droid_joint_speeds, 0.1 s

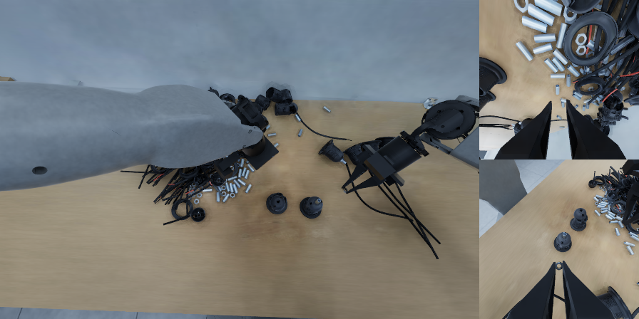R joints -26 -42 57 85 -1 12 77, 416 -111 94, -41 57 -71, 81 58 -1, 12. L joints 53 42 -96 -91 -108 -45 13, 503 95 52, 18 -20 -96, 76 65 0, 24. Torso joints -171. Base. Head 0 62. Camera 247 122 573, 42 4 -91, 8 -100 -1

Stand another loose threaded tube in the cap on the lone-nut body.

[0.00, 0.00, 0.00, 0.00, 0.00, 0.00, 0.00, 1.00, -0.03, -0.05, -0.05, 0.07, -0.01, 0.00, -0.04, 0.74, 0.000, 0.000, 0.000, 0.00, 0.00, 0.00]
